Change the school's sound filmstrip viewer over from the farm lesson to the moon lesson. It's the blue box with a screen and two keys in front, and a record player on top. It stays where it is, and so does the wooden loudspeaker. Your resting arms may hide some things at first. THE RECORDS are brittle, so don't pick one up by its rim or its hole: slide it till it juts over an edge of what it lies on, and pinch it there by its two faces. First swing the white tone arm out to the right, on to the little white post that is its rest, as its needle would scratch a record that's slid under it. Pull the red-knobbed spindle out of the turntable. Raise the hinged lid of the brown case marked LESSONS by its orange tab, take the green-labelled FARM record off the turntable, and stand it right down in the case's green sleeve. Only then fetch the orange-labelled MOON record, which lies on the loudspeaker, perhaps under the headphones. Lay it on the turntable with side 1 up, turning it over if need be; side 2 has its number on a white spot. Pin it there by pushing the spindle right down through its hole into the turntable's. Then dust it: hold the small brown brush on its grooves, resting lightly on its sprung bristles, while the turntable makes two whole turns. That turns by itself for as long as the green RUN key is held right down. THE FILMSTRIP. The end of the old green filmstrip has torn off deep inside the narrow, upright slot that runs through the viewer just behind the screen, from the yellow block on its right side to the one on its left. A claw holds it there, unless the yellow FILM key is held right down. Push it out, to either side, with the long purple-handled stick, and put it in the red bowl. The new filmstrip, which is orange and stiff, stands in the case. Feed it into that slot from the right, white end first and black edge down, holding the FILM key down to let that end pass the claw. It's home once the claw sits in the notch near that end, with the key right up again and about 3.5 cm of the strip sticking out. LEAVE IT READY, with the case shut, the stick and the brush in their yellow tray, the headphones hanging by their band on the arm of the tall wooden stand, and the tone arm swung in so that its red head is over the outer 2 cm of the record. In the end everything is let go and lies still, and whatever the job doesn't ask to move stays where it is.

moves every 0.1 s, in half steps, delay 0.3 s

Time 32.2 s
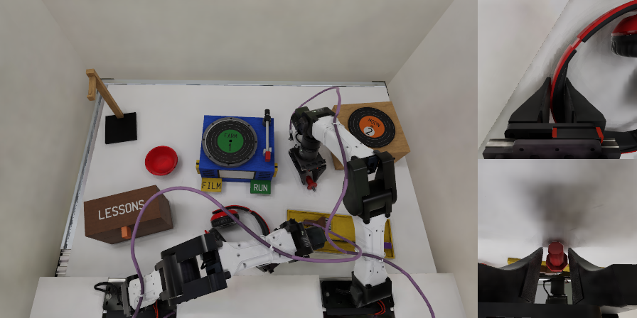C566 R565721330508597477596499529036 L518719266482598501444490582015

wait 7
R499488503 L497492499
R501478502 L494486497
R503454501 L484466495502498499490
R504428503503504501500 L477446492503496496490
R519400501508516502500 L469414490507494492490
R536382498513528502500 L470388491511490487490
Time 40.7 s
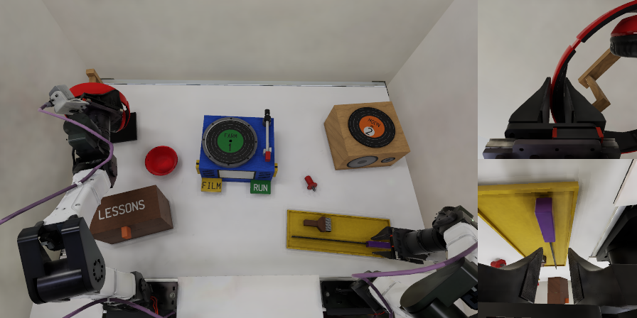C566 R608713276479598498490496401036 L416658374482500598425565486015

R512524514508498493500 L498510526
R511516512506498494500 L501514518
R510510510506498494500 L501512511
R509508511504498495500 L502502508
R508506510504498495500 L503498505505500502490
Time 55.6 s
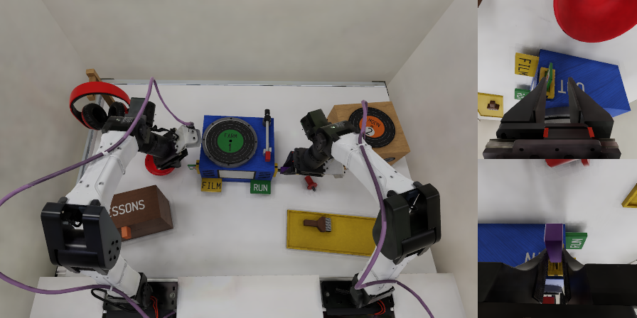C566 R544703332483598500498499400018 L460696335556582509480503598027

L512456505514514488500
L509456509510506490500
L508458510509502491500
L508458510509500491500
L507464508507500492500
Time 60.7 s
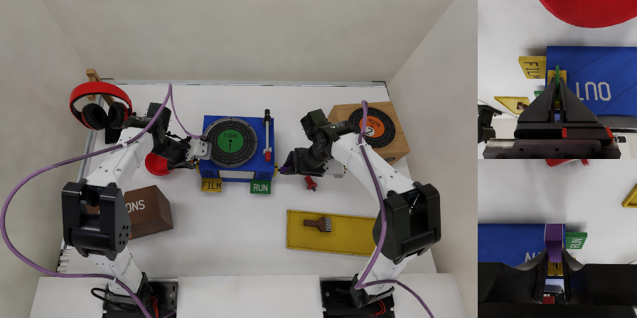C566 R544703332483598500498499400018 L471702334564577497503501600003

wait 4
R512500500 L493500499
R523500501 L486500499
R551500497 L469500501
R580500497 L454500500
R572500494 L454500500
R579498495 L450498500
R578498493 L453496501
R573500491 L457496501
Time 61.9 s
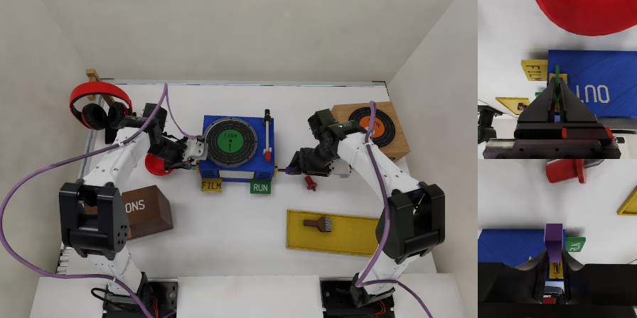C566 R551704332483598499497498400018 L468702333564577497502502600003

R582500491 L449490508
R583500493 L444486515
R574500493 L450486516
R580500492 L445494521501498506497
R582500491 L446502523497494511497
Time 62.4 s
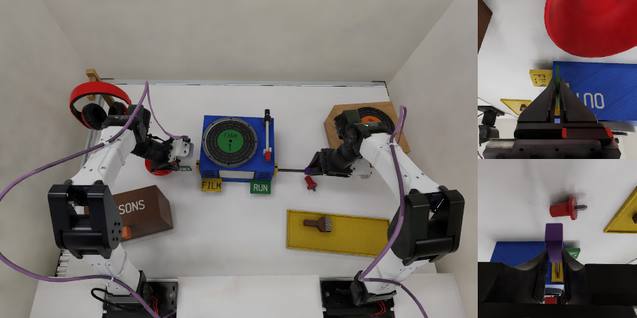C566 R565703332483599499498498400018 L459701332564577497501502600003

R573500491 L454506523495494512497
R580500492 L449510533495488516497
R583500493 L446516539496482521497
R574500493 L451520536493480520497
R578500493 L459518534494480517497
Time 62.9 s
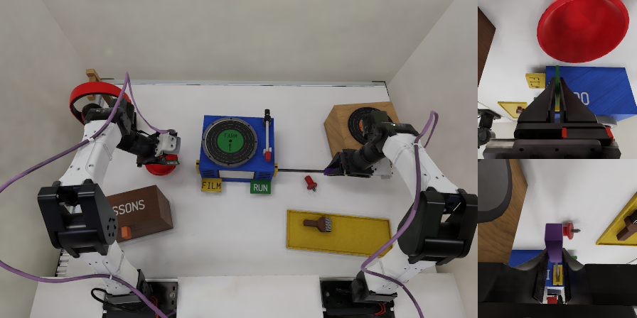C566 R581703331483599499498499400018 L450697336561579501498500600003

R579498495 L466518533497482515497
R570498498 L471516530498486513497
R568500478 L476514527499490507497
R564504458 L482512526500494504497
R550504429 L488514523
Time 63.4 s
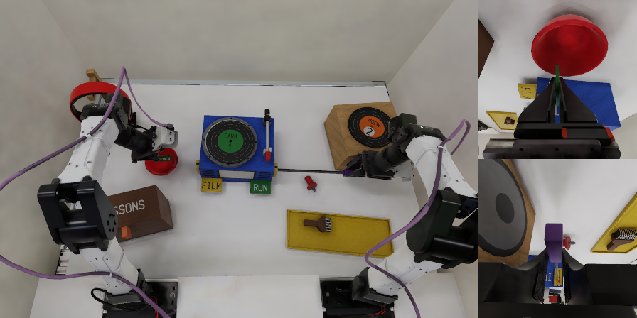C566 R596702330483599501497501400018 L444698339552585504490502599003

R534500405494498501490 L487514521
R515496400 L488514520
R508490404 L489512522
R509496406500498500490 L490512519
R507506402 L493508513
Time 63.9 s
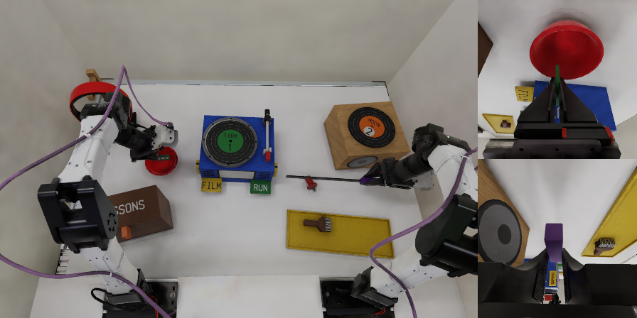C566 R606702322482598501495500400018 L443698340550586505488502599003

R507512402496502500490 L498502505
R507514405
R504516409497502502490
R506520408
R504524413498500501490
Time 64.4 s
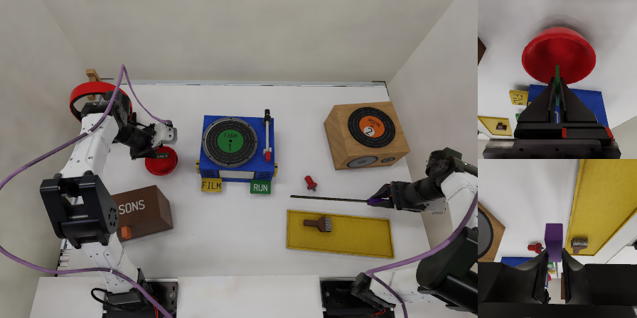C566 R608700305483598502494501400018 L441700342550587505486502599003

R501524419497500502490
R498520444
R499522457
R497526461
R497530461
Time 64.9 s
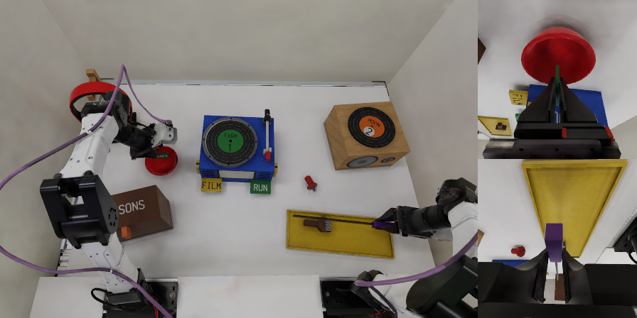C566 R609702289483598503490501400018 L441700342550587505486502599003

R499526466
R501522472
R500522475
R498522476
R498522476
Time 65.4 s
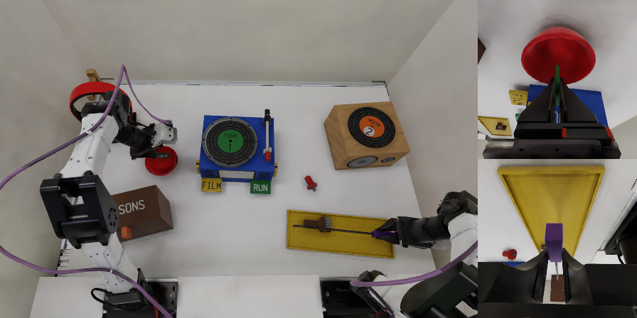C566 R609705283482598502491500400018 L441700342550587505486502599003

R499522478
R499520482
R499516487
R499514489
R497512490
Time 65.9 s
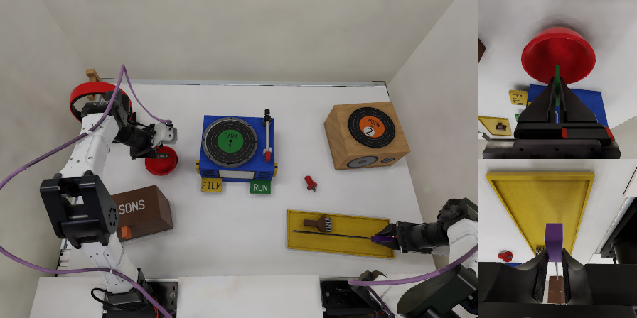C566 R609707280482598502492501400018 L441700342550587505486502599003

R497512490
R497512490
R498510492
R500506496
R499504498
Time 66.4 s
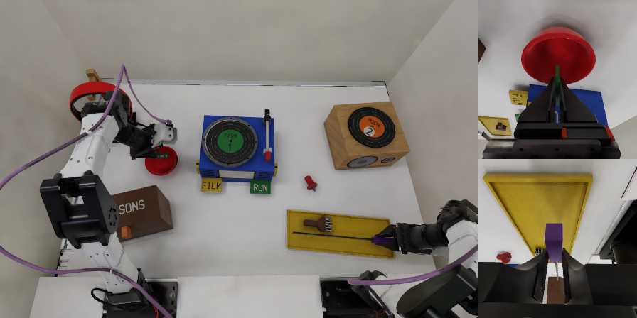C566 R609708279483598502492501400018 L441700342550587505486502599003

hold
hold
hold
hold
R500506500 L497504499
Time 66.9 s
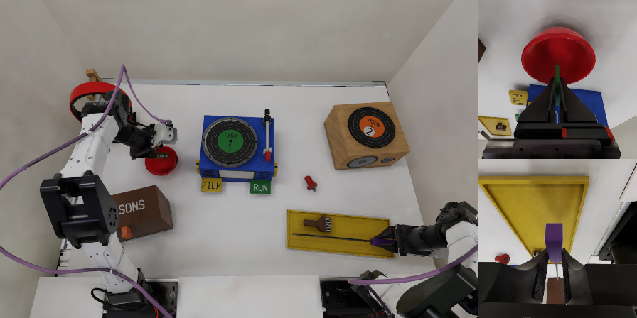C566 R609709279482598501492500400018 L441700342550587505486502599003

R502510499 L497510499
R502524499 L497528499
R504534500 L496542500
R504532500 L497542495
R506530503 L496548493
R507526505 L496548493
R506526503 L496550493
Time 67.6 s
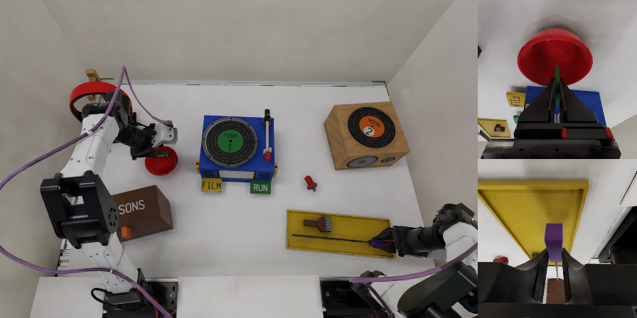C566 R609712278482598501492499400018 L441701343549587507486500599003

R504520503 L495544491
R505516502 L495544491
R504514503 L497546490493500499497
R503516501 L497550486493500499497
R500514500 L497550486493500499497
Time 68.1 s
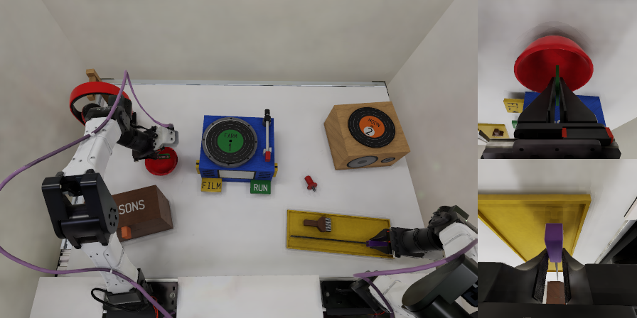C566 R609716278482598501492500400018 L441705344549587508486498599003

R503512501 L497550486490500499497
R503510501 L496546489493500499497
R501508502 L496542489492500498497
R500508500 L497542486490500499497
R499506498 L496540484490500499497
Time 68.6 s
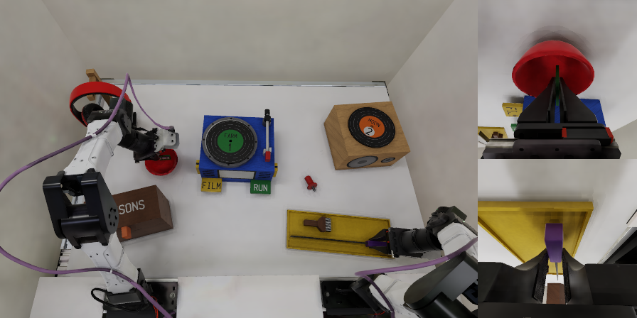C566 R610718278483598502492500400018 L441707344549587509486498599003

R499504498 L497540483490500499497
L497540483490500499497
L497540481488500500497
L497534486490500499497
L497522490493500499497
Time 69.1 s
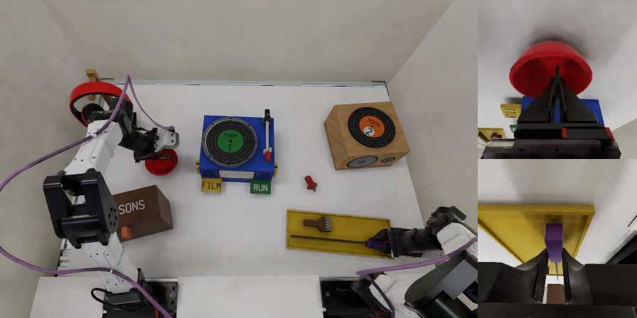C566 R610719279483598502492500400018 L441708344549587510486497599003

L497508495
hold
hold
hold
hold
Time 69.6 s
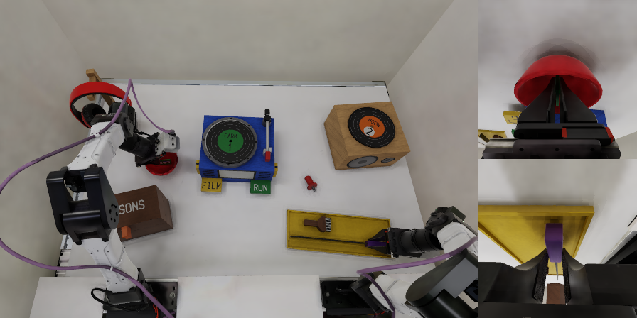C566 R610719278482598501492500400018 L441713342550587505486502599003

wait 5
R500500500500500500519 L500498500500500500521
R500500500500500500519 L500498500500500500521
R500500500500500500518 L500496500500500500518
hold
hold
hold
hold
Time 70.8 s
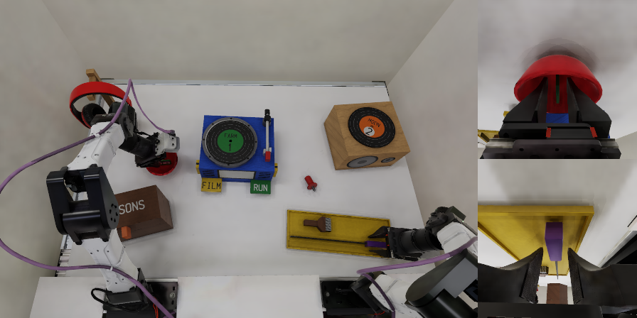C566 R610719278482598501492500400036 L441713342550587505486502599023

R500490500 L497486499
R500480500 L496474500
R501454502 L488444500
R500426504 L483412503
R503414526512490493500 L479382491506484506500
R500416541522482490500 L479364475503472510500
R489438570540464489500 L484356442500446516500
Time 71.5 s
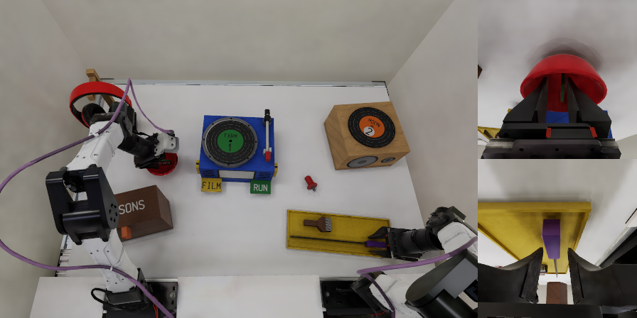C566 R609718278481598500492499400036 L440711341550587503486505599023

R481454598553448489500 L484354426497424520500
R473460625566436486500 L487368411496406518506
R476456646579430481500 L489388398496396514506
R470446656587428479500 L494412398497392506507
R465438659591426479500 L497426403501390502500
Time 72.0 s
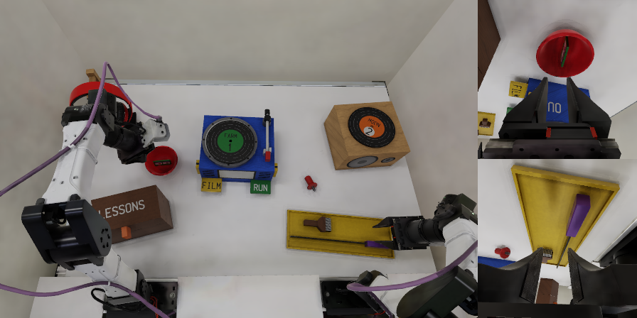C566 R609707286485598512508513401036 L436686335540590518464497593024

R451430655592424481500 L496436411509390495505
R439424650593422483500 L495442413515390490500
R426418642591420484500 L497448420523390483505
R416414633592420485500 L494452428527392478500
R403412622592418485500 L496470438530404476500
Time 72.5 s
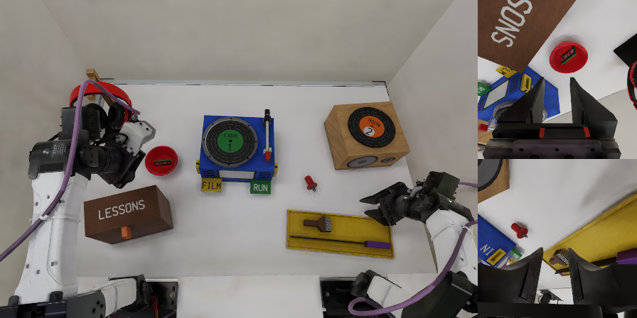C566 R601703308481588543549547427036 L435667314519590539418493557032

R395410611592418488500 L492482449531414478500
R384408596593418490500 L491508459530432483500
R377408584594416491500 L490520469529448491500
R371406569596416492500 L488530475528460496500
R365408554595416493500 L487532477530466500500
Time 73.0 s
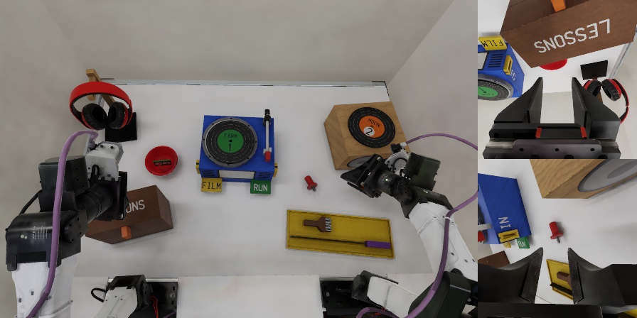C566 R585694326461566565576563481036 L435660295501582557400498505035

R360408536596416495500 L486530478530470501500
R357410522597416497500 L486532478530470501500
R356414504598418498500 L484520488529474502500
R357418490599418502500 L486508499526476502500
R362422474599420505500 L486496512519478501500
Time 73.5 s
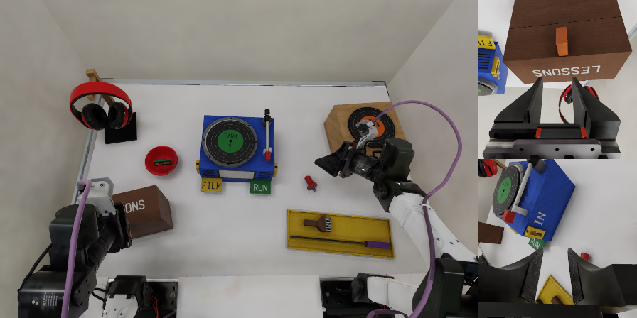C566 R563684336432539563572554544036 L434669282491574566401500486035

R368430464597422506500 L488490520513482499500
R396442462581436505500 L490488524512486500500
R421450464567450506500 L492490523511488499500
R454456475549468505500 L494490522509490500500
R472462483535478506500 L494488522509490500500
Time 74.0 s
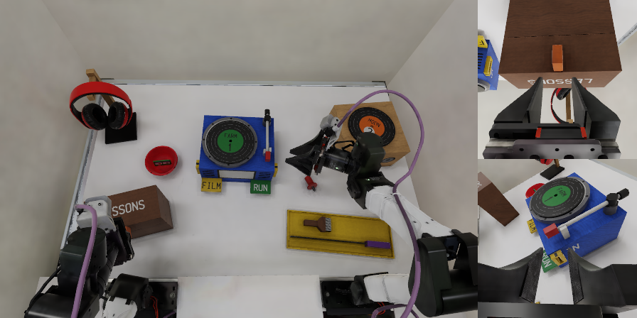C566 R538677334409514538541523589036 L434672278486569571402500480035

R481470486525484504500 L496488521509492500500
R482476487518488504500 L497490520507496501500
R484478488515488503500 L499494514
R484480488514490504500 L500498509
R488484491511492503500
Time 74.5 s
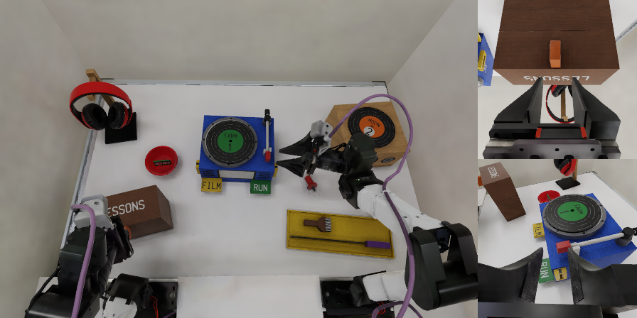C566 R532673332404507527528505596036 L433672279482567572403501475035

R493488495508494502500
R496494497 L501502497
L500502496
L500502496
L500502496
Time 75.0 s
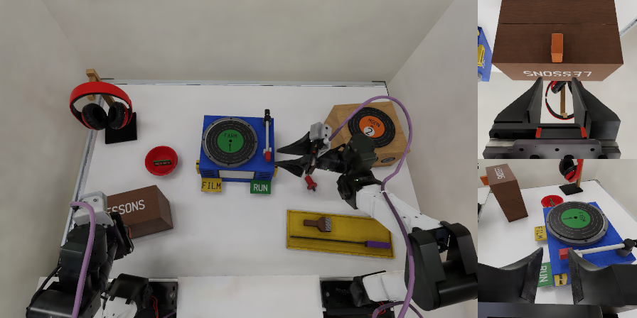C566 R531671330403504523523499597036 L433671281482565574403502475035

L501502497
L501502497
L500502496
L501502497
L501508497
L500512496503500501500
L502524495505500502500
L501528497513500502500
L500528500516498500500
L497526506518494499500
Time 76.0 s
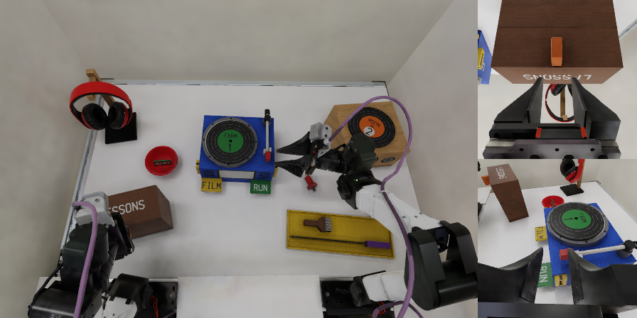C566 R530671330403504523522499597036 L433673281482566573403501475035

L496512509518492499500
L496506514515492498500
L497502515514492497500
L495504516512492498500
L494504515511492496500
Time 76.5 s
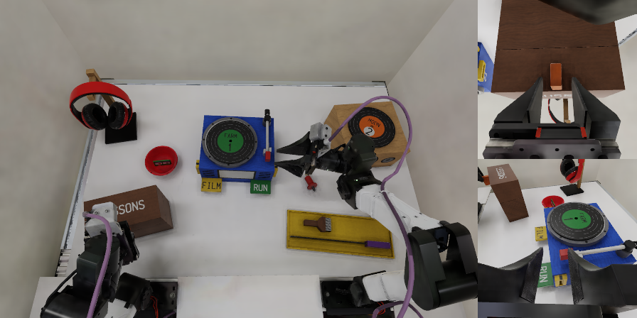C566 R530671330403504523522499597036 L433681279482563575402499478035

L495502516511492496500
L495502516510494497500
L500500516510498497500
L502498515510500497500
L502494512510502497500
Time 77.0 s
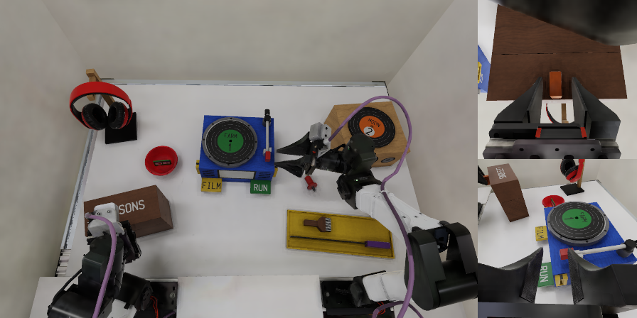C566 R530671330403504522522499597036 L432684281480562576403499476035

L504492511507502496500
L505490509507502496500
L505490509505502497500
L507490508506502499500
L505490509506502499500
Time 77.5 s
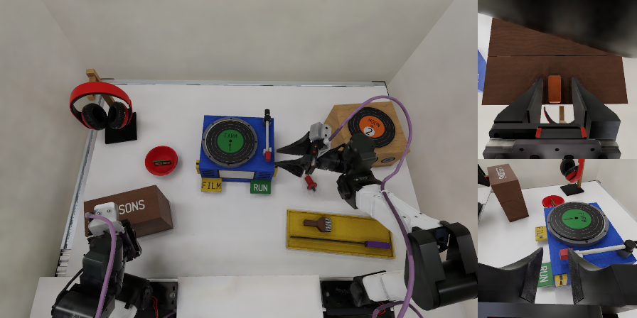C566 R530671330403504523522499597036 L432685282479561577403500474035

L504490507506502499500
L500492504
L501494502
hold
hold
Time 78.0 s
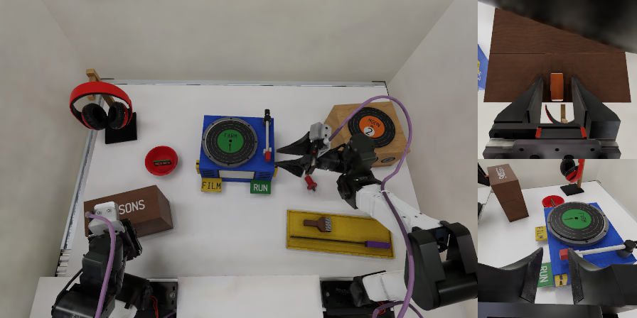C566 R530671330403504523522499597036 L432685282480560578403501475035

L497498499500498500495
L497498499500500500495
L500500500500500500495
L500500500500500500495
L502500499500500500495
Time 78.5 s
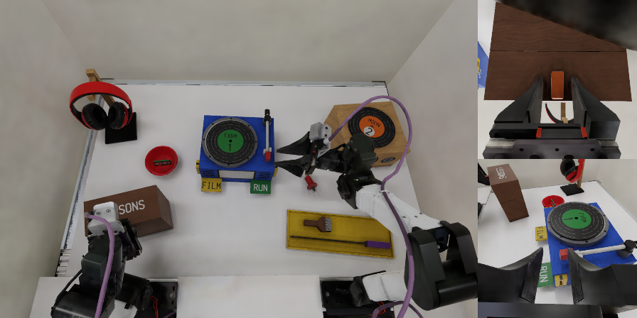C566 R530671330403504523522499597036 L432684283481559579403501475033

L500500500500500500495
L500500500500500500495
L500500500500500500495
L500500500500500500495
L500500500500500500495
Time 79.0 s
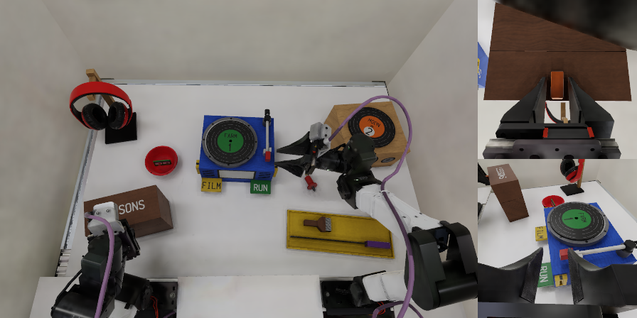C566 R530671330403504523522499597036 L432684283480559579403501475026

L500500500500500500495
L500500500500500500495
L500500500500500500495
L500500500500498500495
L500500500500500500495
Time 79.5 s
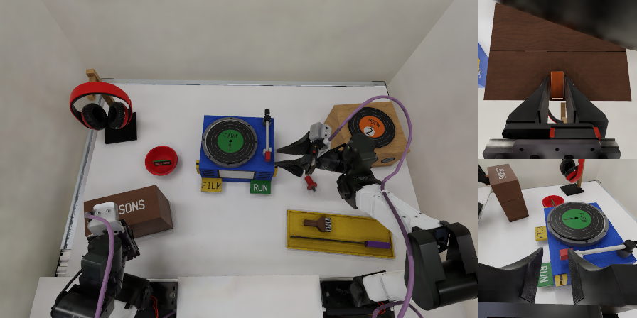C566 R530671330403504523522499597036 L432684283480559579403501475018

L497500499500498500495
L500500500499498498495
L500500500499500498495
L500500500499500498509
hold
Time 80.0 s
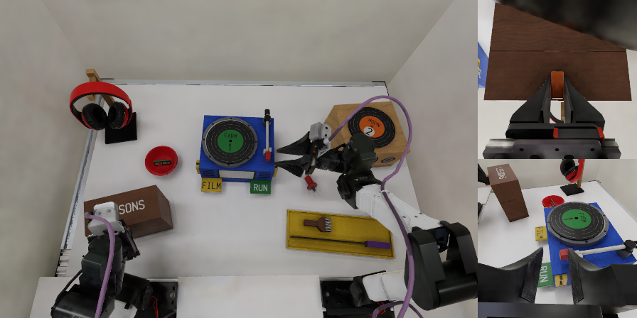C566 R530671330403504523522499597036 L432684283480559579403501475014

hold
hold
hold
L499494503501500502500
L499488507503500501500
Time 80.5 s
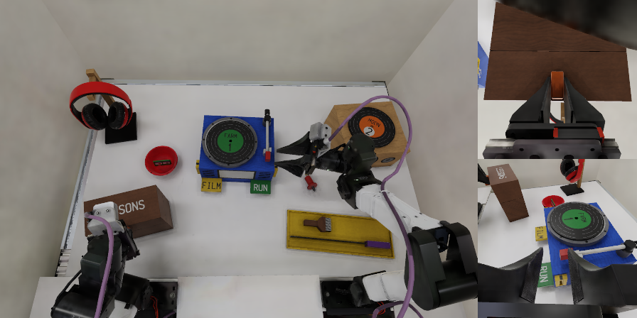C566 R530671330403504523522499597036 L432684283481559579403501475014

L495472516506500503500
L492458527511500503500
L490444540511500503500
L486430553514500504500
L484424566517500506500
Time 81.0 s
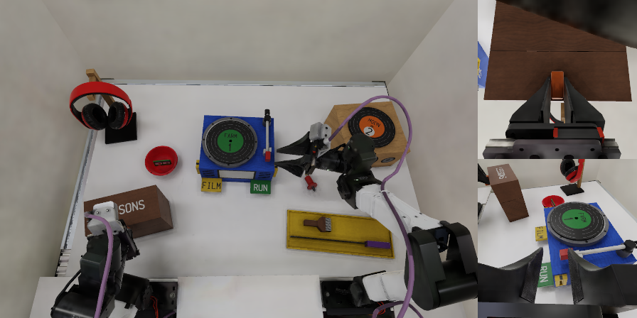C566 R530671330403504523522499597036 L432684283481560578403501475014

L482424571517502506500
L484432566520502507500
L486438561520502507500
L486442553523502508500
L488444548522500506500
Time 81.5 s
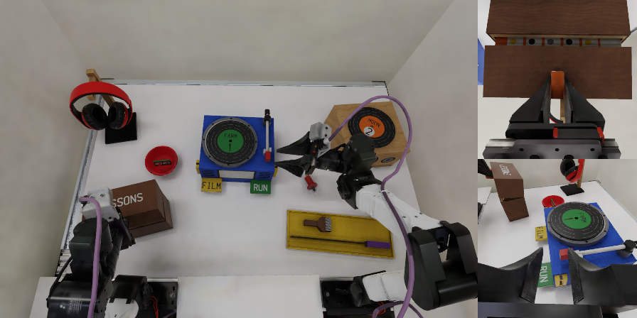C566 R530671330403504523522499597036 L431679288481563576403502475014

L489448545521500504500
L490454540519500505500
L492456539517500506500
L491458537516500505500
L492462534515500506500
